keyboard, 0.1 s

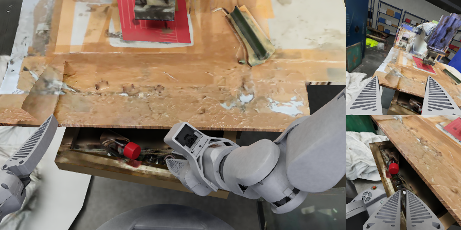R 4 815 346, -37 83 42, 58 -14 80, 11. L -257 640 325, 8 37 93, 95 -31 4, 119. Camera 774, 0 88 48, 100 0 0

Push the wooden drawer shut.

R> d2 f3 s16 e3 j3 x5
